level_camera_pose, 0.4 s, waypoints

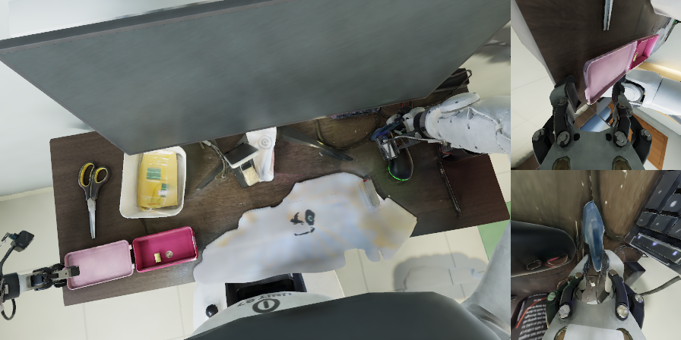R 398 886 306, -19 94 28, -45 -33 83, 21. L -470 868 -95, 69 70 17, 68 -71 17, 60. Camera 902, 0 98 19, 100 0 0
R600721327481594528455467583021 L383717226569570517568429517060

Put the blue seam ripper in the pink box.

R605710319483594529467466588017
